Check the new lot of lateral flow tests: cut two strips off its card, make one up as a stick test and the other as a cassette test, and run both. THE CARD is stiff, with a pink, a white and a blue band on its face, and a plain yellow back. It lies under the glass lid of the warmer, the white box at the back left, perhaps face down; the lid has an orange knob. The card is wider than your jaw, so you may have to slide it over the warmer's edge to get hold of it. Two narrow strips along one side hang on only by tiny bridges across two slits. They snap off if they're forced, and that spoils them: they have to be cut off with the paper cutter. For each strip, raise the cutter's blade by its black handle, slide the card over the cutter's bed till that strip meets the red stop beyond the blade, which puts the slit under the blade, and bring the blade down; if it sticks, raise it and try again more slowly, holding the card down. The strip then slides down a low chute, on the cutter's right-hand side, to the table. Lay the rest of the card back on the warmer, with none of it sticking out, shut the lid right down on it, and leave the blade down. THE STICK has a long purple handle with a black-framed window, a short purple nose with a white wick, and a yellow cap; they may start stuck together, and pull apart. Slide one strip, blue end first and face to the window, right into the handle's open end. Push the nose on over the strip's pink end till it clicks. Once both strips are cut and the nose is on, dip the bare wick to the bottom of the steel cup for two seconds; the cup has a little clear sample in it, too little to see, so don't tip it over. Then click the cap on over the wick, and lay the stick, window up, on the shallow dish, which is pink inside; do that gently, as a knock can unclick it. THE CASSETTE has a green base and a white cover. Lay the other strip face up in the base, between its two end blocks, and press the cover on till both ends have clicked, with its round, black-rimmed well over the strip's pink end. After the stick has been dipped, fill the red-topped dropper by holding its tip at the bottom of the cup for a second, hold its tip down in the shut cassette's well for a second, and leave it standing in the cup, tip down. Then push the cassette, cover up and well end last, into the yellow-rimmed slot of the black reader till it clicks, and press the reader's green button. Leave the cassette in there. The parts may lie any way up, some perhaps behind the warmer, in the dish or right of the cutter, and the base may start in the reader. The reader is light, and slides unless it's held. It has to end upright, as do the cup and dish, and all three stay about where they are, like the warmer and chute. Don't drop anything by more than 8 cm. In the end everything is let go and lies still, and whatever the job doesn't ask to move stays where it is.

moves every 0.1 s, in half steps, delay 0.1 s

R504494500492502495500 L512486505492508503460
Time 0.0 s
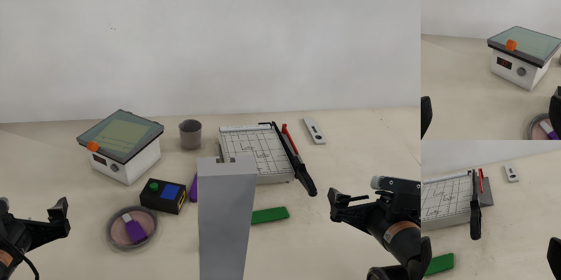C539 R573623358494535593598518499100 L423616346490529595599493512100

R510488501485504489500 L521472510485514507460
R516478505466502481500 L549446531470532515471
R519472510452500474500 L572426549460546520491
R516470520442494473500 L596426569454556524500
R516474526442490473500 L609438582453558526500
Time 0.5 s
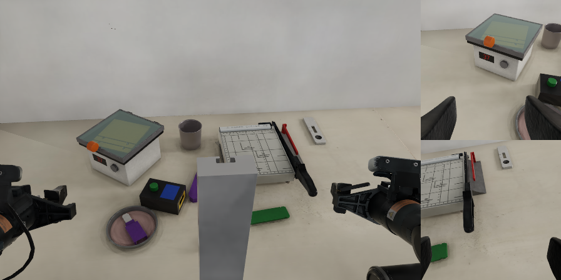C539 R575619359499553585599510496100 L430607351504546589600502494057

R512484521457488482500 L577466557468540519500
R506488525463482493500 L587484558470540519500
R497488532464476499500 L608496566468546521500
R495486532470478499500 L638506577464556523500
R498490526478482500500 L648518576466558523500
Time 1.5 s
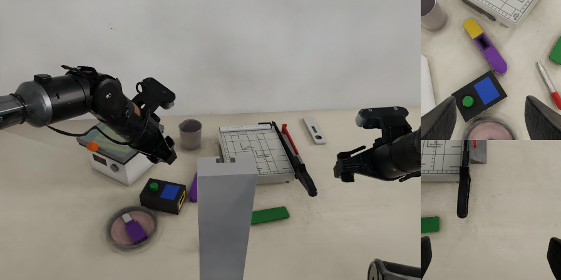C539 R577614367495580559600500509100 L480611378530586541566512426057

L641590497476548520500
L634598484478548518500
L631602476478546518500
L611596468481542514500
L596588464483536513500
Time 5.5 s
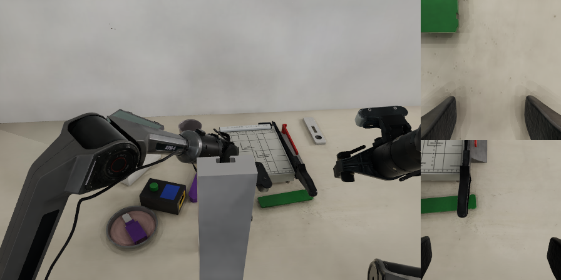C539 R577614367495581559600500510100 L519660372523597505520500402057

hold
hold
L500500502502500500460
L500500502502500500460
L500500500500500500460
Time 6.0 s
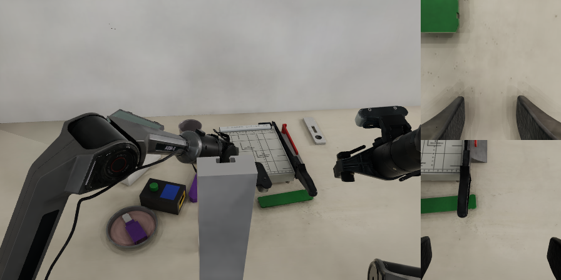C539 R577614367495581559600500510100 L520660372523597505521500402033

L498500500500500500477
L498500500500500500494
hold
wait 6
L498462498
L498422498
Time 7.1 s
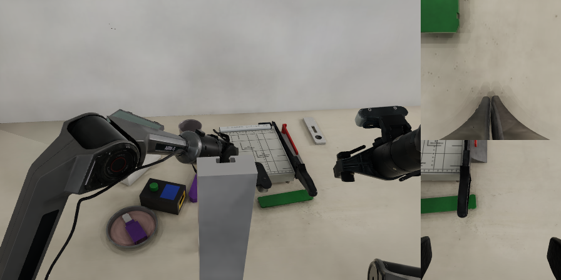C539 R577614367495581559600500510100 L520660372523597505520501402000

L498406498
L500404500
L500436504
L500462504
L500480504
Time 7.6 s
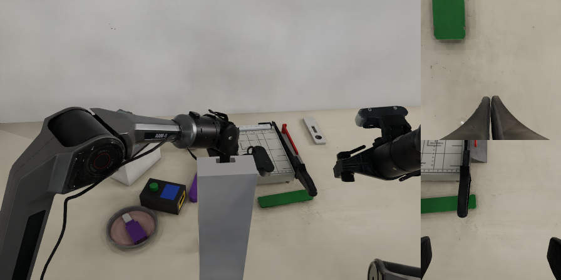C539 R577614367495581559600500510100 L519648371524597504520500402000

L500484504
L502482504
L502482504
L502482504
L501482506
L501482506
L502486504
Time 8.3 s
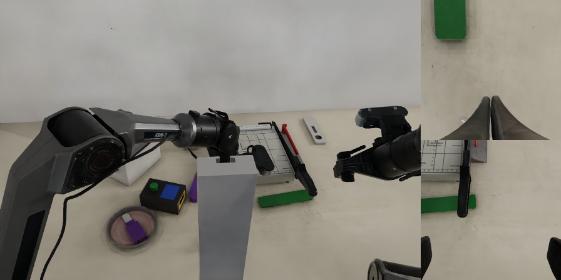C539 R577614367495581559600500510100 L519647371523597505520500402000

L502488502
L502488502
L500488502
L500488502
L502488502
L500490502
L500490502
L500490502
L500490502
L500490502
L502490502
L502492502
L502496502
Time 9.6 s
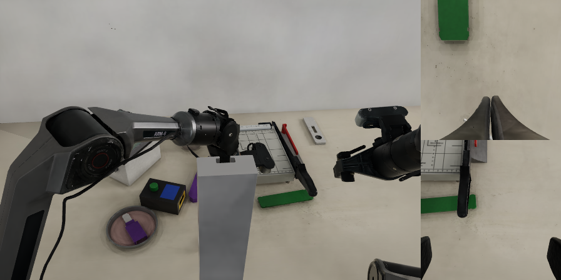C539 R577614367495581559600500510100 L519646372523597505520500402000

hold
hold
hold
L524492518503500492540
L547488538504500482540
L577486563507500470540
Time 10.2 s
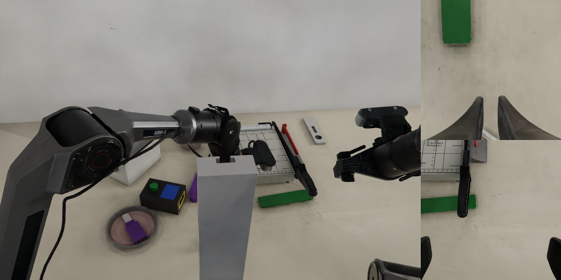C539 R577614367495581559600500510100 L521644373525597506520501402021

L595490579505500462525
L582494572505498466511
L561498556504498474500
L533504531503500486500
L516508518503500494500
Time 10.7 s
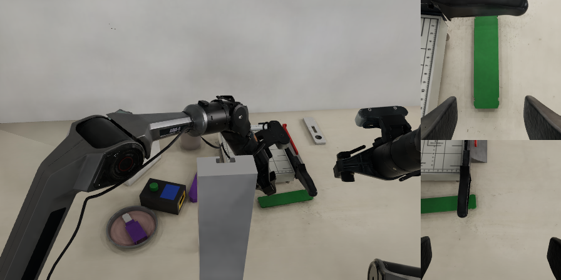C539 R577614367495581559600500510100 L536641385544590510521500402055

L507510509
L503510506
L503510506
L503510508
L503510506
L503510506
L501512506
L501512506
L501512506
L501512506
L501512506
L502510504
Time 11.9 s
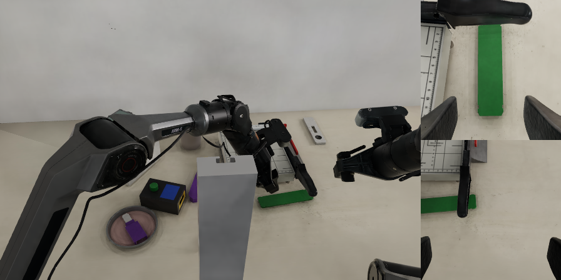C539 R577614367495581559600500510100 L537641386545589510521501402055

L502508502
L500506500
hold
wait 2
L500516500
L500528500
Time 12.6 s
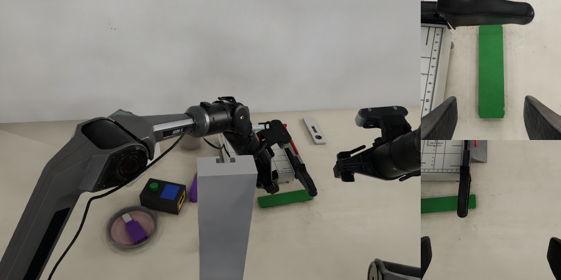C539 R577614367495581559600500510100 L538642386545589511521501402055

L500556500
L500576500
L500578500
L500570500
L500550502
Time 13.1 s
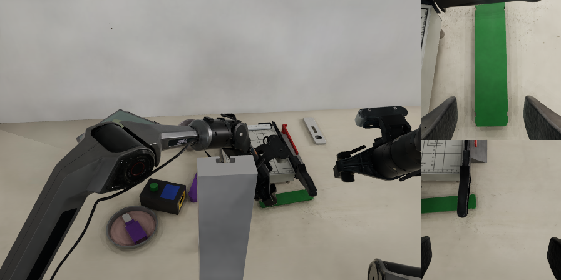C539 R577614367495581559600500510100 L538653386545589510521501402055

L502534502
L500522500
L500514500
L500510500
L498506500
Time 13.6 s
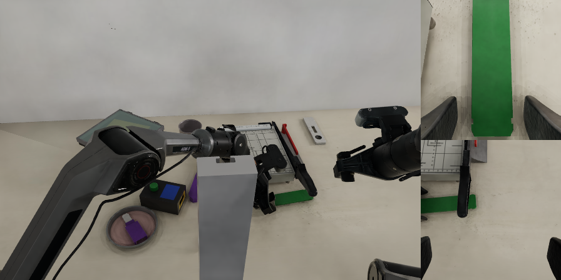C539 R577614367495581559600500510100 L538659386545588510521501402055

hold
hold
hold
L498502498500500500460
L498502498500500500460
L500500500500500500460
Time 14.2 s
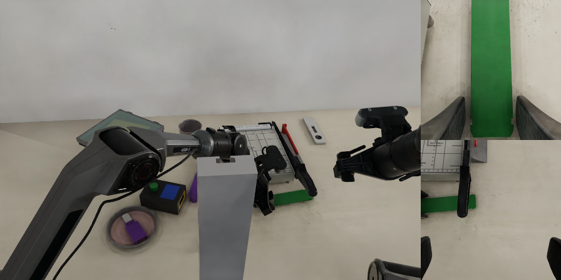C539 R577614367495581559600500510100 L538660386545588510521501402038

L500500500500500500468
L500500500500500500468
L500500500500500500468
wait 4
R500500500500500502479 L492498497
R500500500500500500479 L484494497
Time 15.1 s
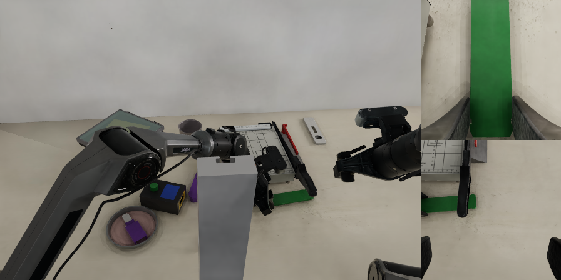C539 R577614367495581559600499510095 L538660386546588510521501402034

R498500500500500500489 L455494490
L427494485
L417476484
L421460487
L439428490494488495490
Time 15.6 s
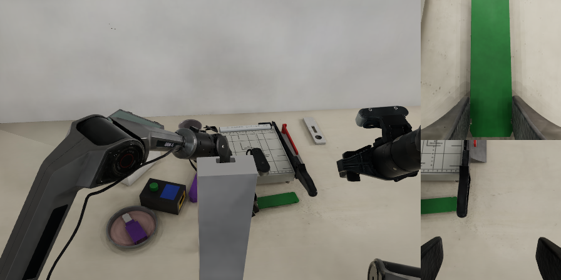C539 R577614367495581559600500509080 L526659383545589509521500402034

L452402496489476491490
L460408494475458484490
L459428492464444481490
L457448486456438478490
L459454486454434478490
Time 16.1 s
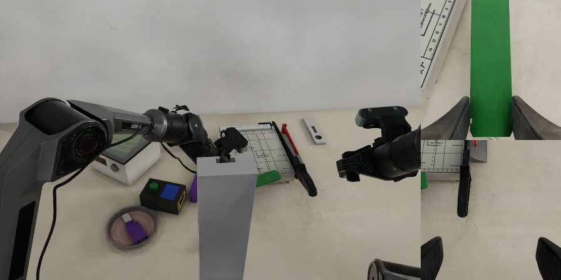C539 R577614367495581559600500509080 L516645383549586511543486411034

L463452487454434476490
L465452487454434476490
R492500503498502504500 L465452487454436474490
R482500504493506509500 L465452487454436474490
R453500510484514521500 L465452487452436472490
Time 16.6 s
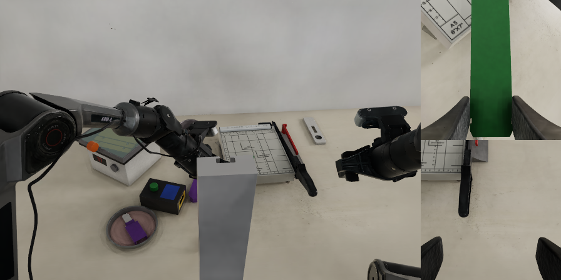C539 R575614367494581558600502509080 L507637382558581512575453453034

R431502512475520530500 L467452485452438472490
R402506513464528541500 L467452485453438470490
R388508514456534546500 L469452483453440470490
R378506513451538550500 L469454483453440470490
R374506513451538552500 L469454483453440468490
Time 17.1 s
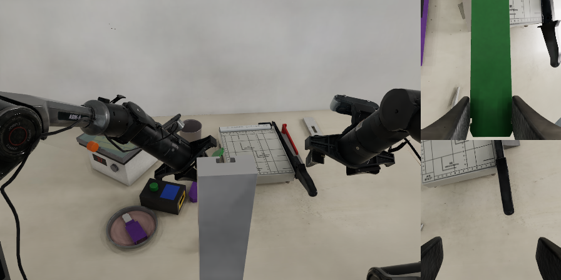C539 R558614371481588543597525491080 L500630381565574516575434501034

R368506512449538554500 L469454483453442466490
R364502514451538556500 L469454485453442464490
R364500514449538556500 L471454485451444463490
R364500514449538556500 L471454483451444461490
R364498514451536556500 L471456483451444459490
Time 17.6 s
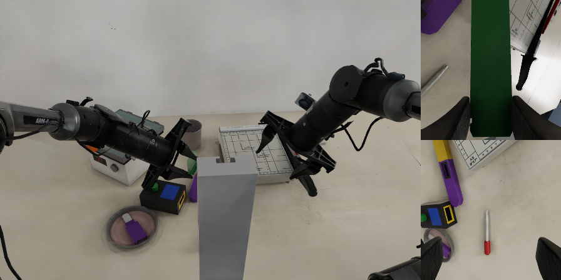C539 R532615375457588520576547455080 L493623380571566524548429552034

R364496516451536556500 L471456483453446460490
R364494520453538558500 L471458483454446458490
R363492522453538558500 L471458483454448456490
R378490521457536550500 L475462484460454458490
R394488521462532545500 L479464486463460461490
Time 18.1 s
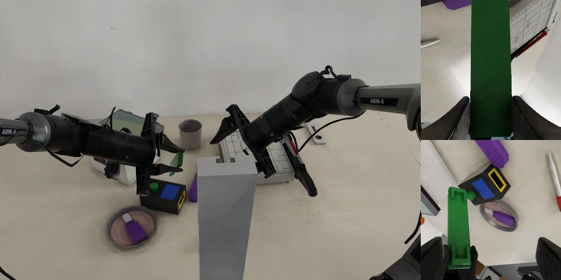C539 R505616378431572507542548423080 L485617378574556536502444583034

R424488515473522534500 L487470487475472470490
R447490511480516524500 L493474489482482478490
R471492507491508515500 L501480490491494485490
R484492505495504508500 L505484490495500491490
R492492503 L509486489499502494490
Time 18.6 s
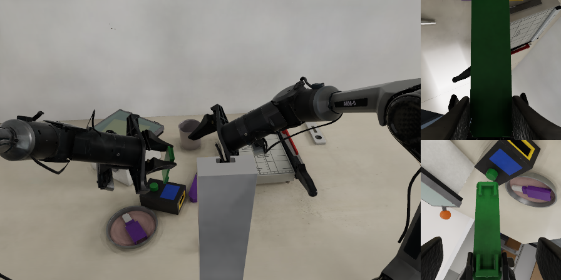C539 R493616381420560507522541411080 L481614378575551542479458588034

R496494502 L509486489499504494490
R496496500 L509488491501504494490
R496496500 L507488491501504494490
R496496500 L509488491500504496490
R498496500 L509488489500506496490
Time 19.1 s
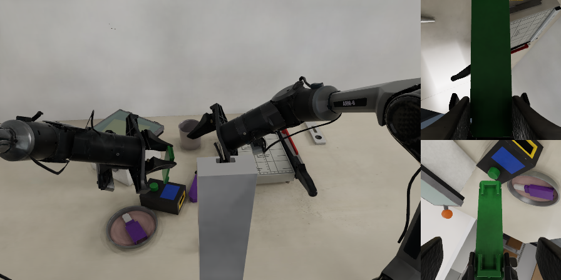C539 R492616381420560508522541411080 L481614378575551543478459588034

R498496500 L509488491500504496490
R498496500 L509488491500506496490
R498496500 L509488491500506496490
R498496500 L507488491500504496490
L509488491500506496490
L509488491500506496490
L509488489500506496490
L509488491500506496490
L509488491500506496490
L509488491500506496490
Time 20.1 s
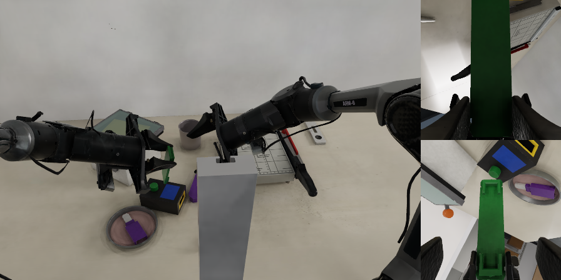C539 R492615382420559508521541411080 L481614378575551543478459588034

L509488491500506496490
L509488491500506496490
L507490493
L504490496
L502492498
L500494500
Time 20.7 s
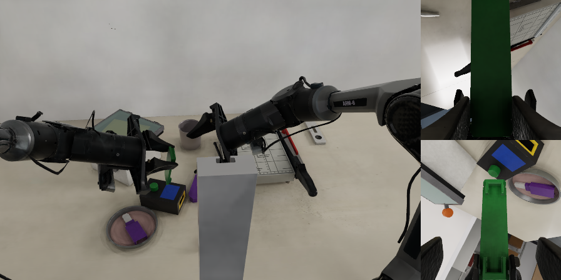C539 R492615381420559507521540411080 L482613377577550540479460589034

L500494500
L500494500
R490506499 L500494500
R482512498 L502496500
R466524499498498500500 L502496500
R454534502 L502496500
R449536505 L502496500
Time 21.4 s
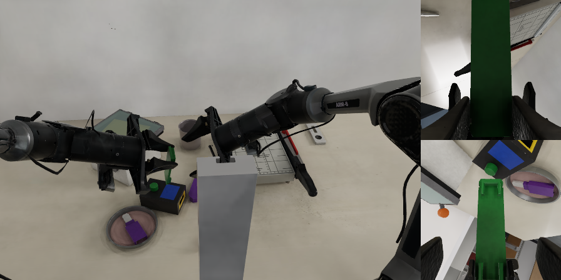C539 R488618380419559505523539411080 L482613377577550540479460589034

R453534506 L502496500
R461526509 L500496502
R469522509 L500496502
R479516508 L500496500
R485512507 L502496500
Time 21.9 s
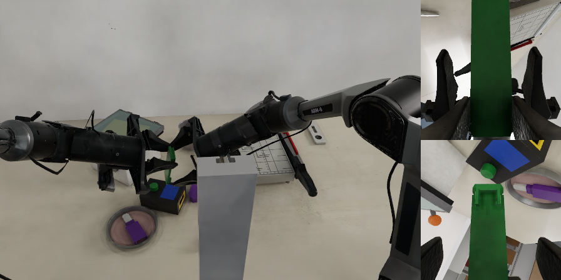C539 R480624381419559504523538411080 L482613377577550540479460589034

R493506505 L502496500
R497502506
R500500504 L500496502
R500500504 L500496502
R500502504
R500500504
R500500504
R500502504
R500502504
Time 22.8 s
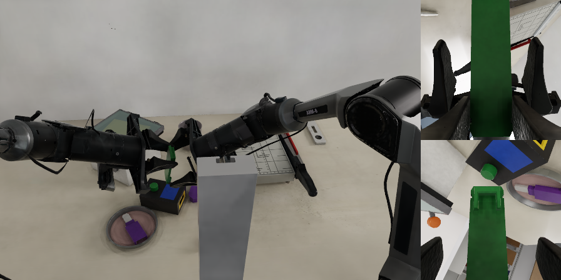C539 R479625381419559505523539411080 L482613377577550541479459589034

R500502504
R502502504
R502500504
hold
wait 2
R499498506500502500460
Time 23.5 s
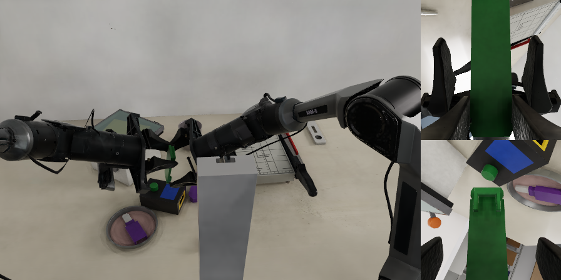C539 R479625381419559505523539411080 L482613377577550541479459589034

R499498510500502500460
R499498508500502500460
R500500504498500500460
R502502502498500500467
R502502502498500500468
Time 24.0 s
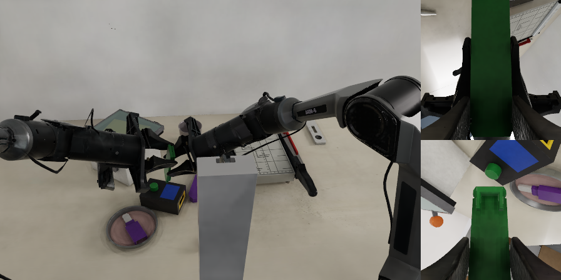C539 R478624382419559506522540411033 L482612377577550541479459589034

R502502502498500500468
hold
hold
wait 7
L500502498500500500524
L500502498500500500524
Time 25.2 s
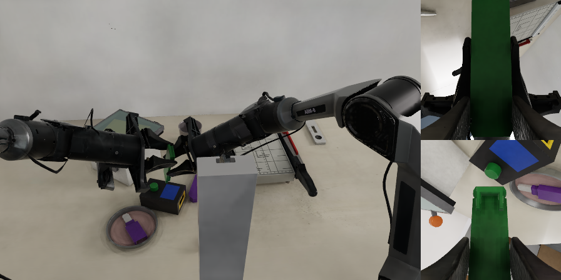C539 R478624382419558505523539411033 L482612377576550541478460589035

L500502500500500500519
R498498496
R497498494
R497498494
R497498494
R497498494
R497498494
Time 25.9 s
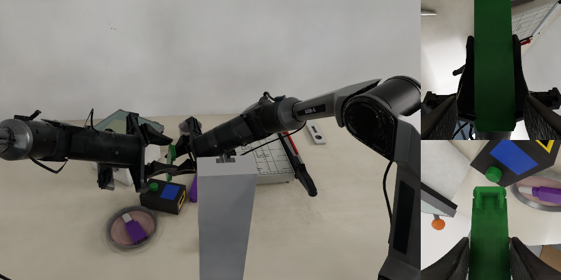C539 R478625383419559506521538410033 L482612377577550541479459589056

R498498496
hold
L487494491
L473486484
L447466469
L421452459
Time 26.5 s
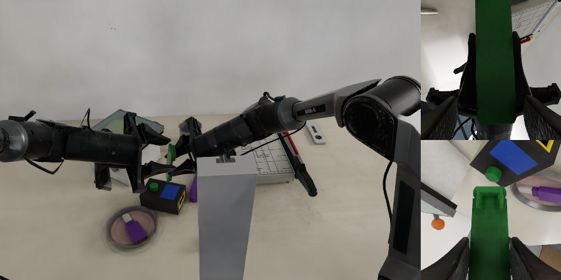C539 R478625383419559505522538410033 L480611375577549541479459589056

R504502498512502495490 L429466461503504510500
R508506499523504492490 L447488469504510518500
R524516500542508480490 L444508475513522539500
R538522501557510471490 L430512478521530554500
R558528501564506460490 L418512478528536565500
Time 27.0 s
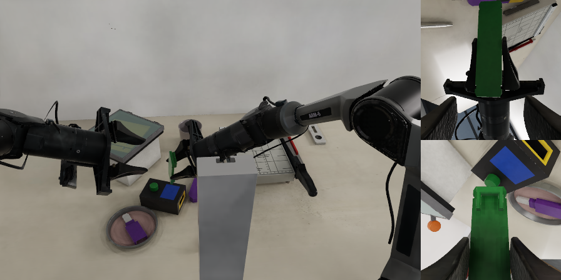C539 R480627381424563515525549417033 L468606369574556538491453588056

R572534503566504454490 L414514478532538569500
R582536501563498447490 L412514478532540571500
R590538500562492441490 L410512478532540571500
R595536499556488439490 L407510480532540571500
R597534499552484436490 L407510480532540571500
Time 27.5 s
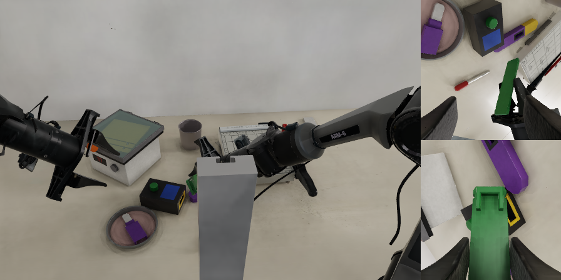C539 R495634378446573543548568444033 L452610363553578533538443573056

R597534497548480434490 L405508481532540571500
R597534497544478432490 L405508481532538571500
R593534496540474431490 L405510481530538571500
R591532496538472431490 L405512483532538571500
R585532496534470431490 L403510487534538571500
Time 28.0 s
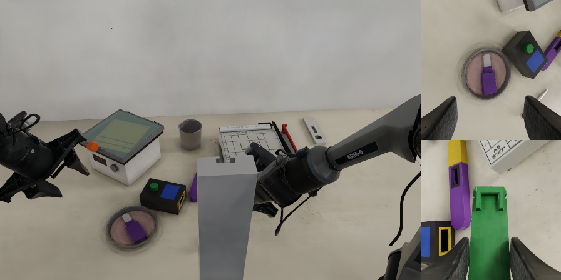C539 R514642375472576558583550475033 L435612357525589538580459544056

R579532495533466429490 L403508487534538571500
R573538495529464428490 L413504490532534565500
R571548492527462428490 L420500493529530559500
R549558496519472449490 L440496499522520544500
R528562503513484471490 L456494502517514532500
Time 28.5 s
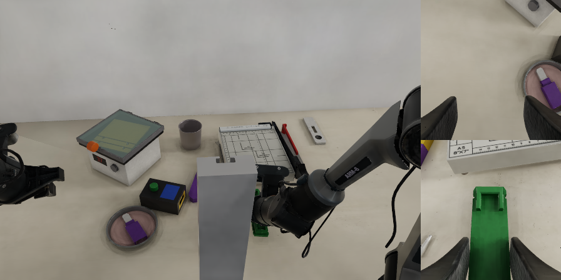C539 R530652372493573568600504506033 L418616352499585552599493513056

R510548505509494491490 L471492505513506517500
R501532506506498499490 L481490508509502511500
R501518506 L487490509507498507500
R503510506 L489490509506496505500
R506506505 L489490509506494503500
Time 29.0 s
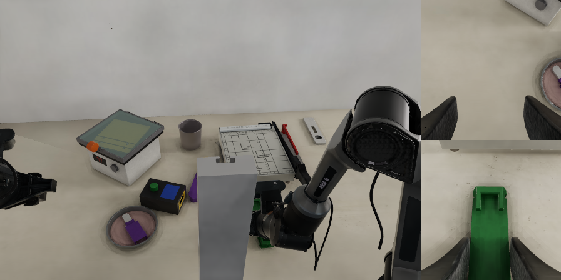C539 R531659373493572570599500510033 L417616352496584555600499509056

R506504505 L489490509506494503500
R508502505 L487490509506496505500
R508502505 L489492509506496505500
R508502505 L489490509506496505500
R508502505 L487490509506496505500
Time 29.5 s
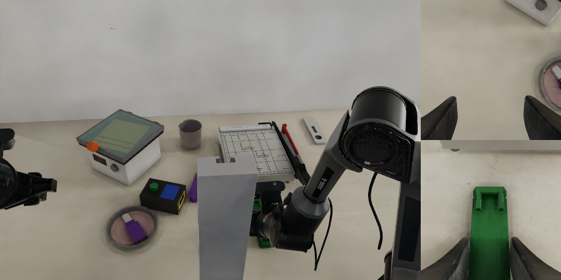C539 R531659373493571570599500510033 L417616352496584555600499509056

R506502503 L487490509506496505500
R506502503 L487490509506496505500
R508502505 L487490509506496505500
R508502505 L487490509506496505500
R508502505 L487490509506496505500
R506502503 L489492509506496503500
R506502503 L491494505504496502500
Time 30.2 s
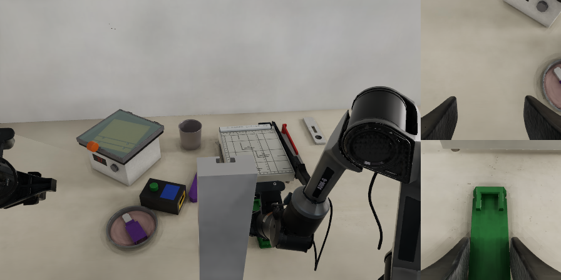C539 R531659373493571570599500510033 L416615352495583555600500509056

R506502503 L496496504
R506504503 L498496502
R506504503 L498496502
R506502503 L498496502
R506504503 L500496502
